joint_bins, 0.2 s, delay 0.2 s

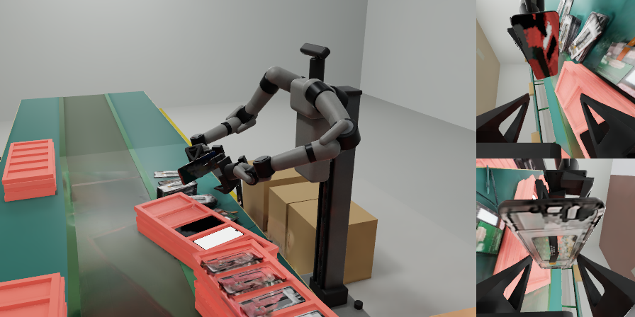R joints -22 34 -31 -89 -37 -48 -13, 489 4 211, 27 95 -16, 31 7 95, 76. L joints -26 70 -41 -111 -32 -28 -4, 469 127 218, 49 -78 -39, -32 26 -91, 88. Camera 929 1630 860, -33 -88 -34, -94 35 0

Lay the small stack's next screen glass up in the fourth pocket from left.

128 128 128 128 128 128 128 169 130 117 125 123 126 138 123 254
